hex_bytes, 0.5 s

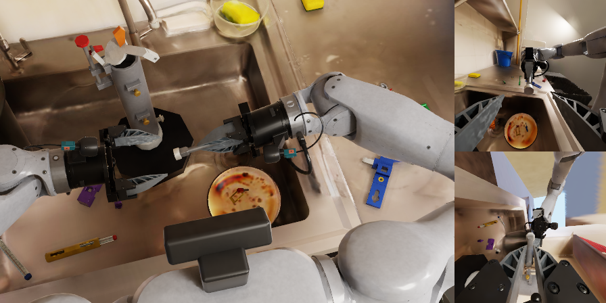R -41 758 383, -96 14 -25, -17 -98 11, 10. L -124 766 360, 96 13 23, 25 -15 -96, 83. Camera 1115, 0 90 44, 100 0 0

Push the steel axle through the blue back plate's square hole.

800800800800800800FFF80080080080080080099D
